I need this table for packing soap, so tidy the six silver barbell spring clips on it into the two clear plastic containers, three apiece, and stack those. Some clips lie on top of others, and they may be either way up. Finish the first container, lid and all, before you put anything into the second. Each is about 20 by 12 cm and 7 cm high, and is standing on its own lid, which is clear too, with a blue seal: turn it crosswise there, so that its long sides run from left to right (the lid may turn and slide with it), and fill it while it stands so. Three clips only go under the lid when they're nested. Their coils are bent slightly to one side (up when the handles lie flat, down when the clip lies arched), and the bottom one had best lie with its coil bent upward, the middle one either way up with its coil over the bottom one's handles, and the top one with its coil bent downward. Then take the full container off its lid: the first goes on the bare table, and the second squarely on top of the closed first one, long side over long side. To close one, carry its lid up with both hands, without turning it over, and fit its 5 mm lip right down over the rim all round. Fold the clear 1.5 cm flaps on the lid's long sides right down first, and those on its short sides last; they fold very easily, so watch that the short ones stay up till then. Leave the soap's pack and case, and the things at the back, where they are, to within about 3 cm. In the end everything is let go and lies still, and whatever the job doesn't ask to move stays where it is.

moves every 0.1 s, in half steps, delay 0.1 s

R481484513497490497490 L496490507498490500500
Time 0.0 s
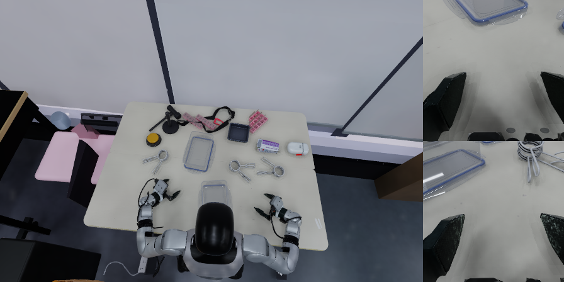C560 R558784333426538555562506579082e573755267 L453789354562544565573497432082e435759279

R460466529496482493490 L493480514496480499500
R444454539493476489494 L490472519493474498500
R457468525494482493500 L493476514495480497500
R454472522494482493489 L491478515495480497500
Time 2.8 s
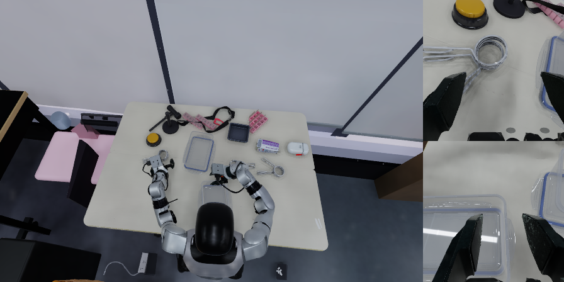C560 R498766353426567493493503600042e555742318 L439773381492555583595478523082e451761306

R497492505 L493498520500484498500
R499494502 L494498518500488500500
R498496500e505488503 L499494519500490500500
Re505490503 L500492523502488500500
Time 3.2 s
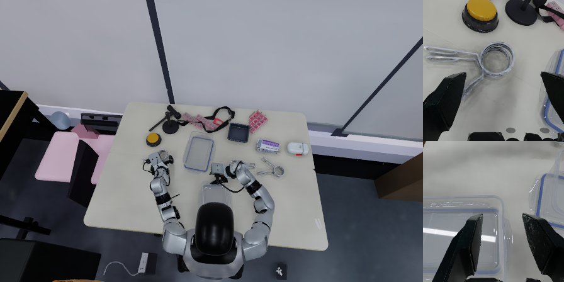C560 R498766354427568494493501600042e555741318 L437774384484556581591476534082e455759310

L501494520502488500500
L499492521502488500500
L500492523502490500500
L503490518500494500500
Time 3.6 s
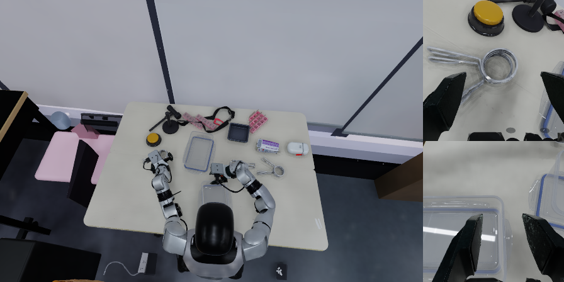C560 R498765353427568493492501600042e555740319 L435774386478557580587474542082e457758312

L507492513
L508490508
L510490508
L510488508503504503500
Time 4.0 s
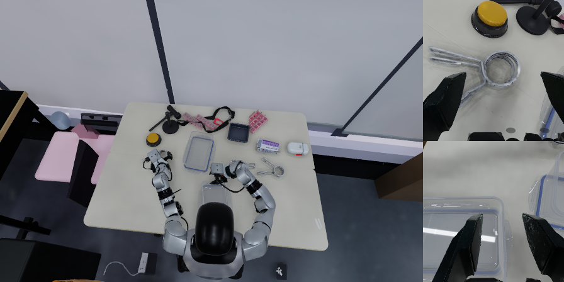C560 R498765353426567493492501600042e555740319 L434775387476558578585473545082e458757313

L510488508503504503500
L510490508
L508490506
L505494503
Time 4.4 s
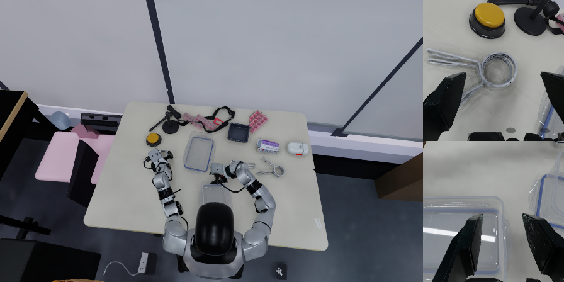C560 R498765353426567493492501600042e556740319 L435774388477557579586474544082e458757314

hold
hold
hold
hold
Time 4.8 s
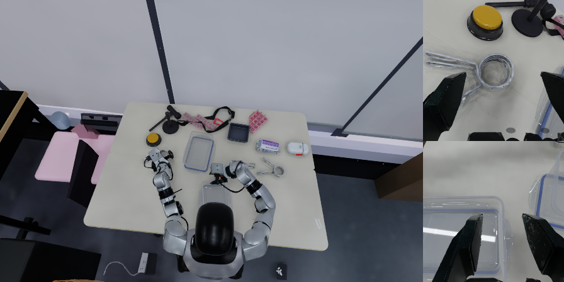C560 R498765353426567494492501600042e555740319 L436773388477556579586474544082e458757314

R499524502
R495548505
R495558505
R497556505
R500544502
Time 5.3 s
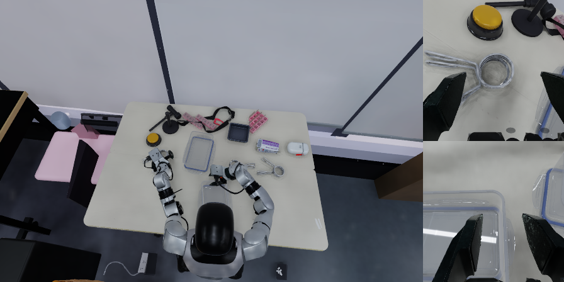C560 R498772354426567493493502600042e554743318 L436773388477556579586474544082e458757314

R498536500
R498522500
R498512500
R500504500500498500460
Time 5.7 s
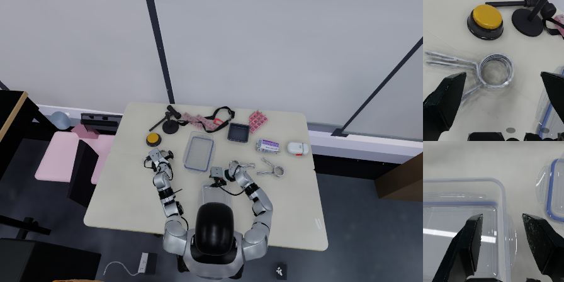C560 R498778354426567494493502600042e554745317 L436773388477556579586474544082e458757314

R498504499500498500460
R497502497500498500471
R497502497500498500491
hold
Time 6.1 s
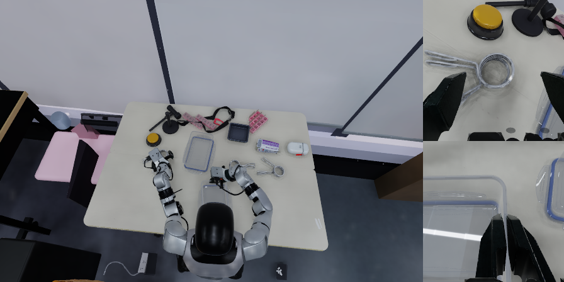C560 R498778354426567493493502600003e553745317 L436773388477556579586474544082e458757314

hold
hold
R517502502500512500498
R536504505500526500498
R551504508500538500498
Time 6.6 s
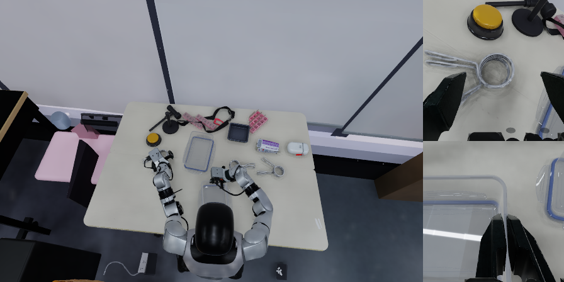C560 R499778354426567495495501600003e555746316 L436773388477556579586474544082e458757314

R558504510498542499498
R560504507498542499498
R562504507498542499498
R564504506498544499498
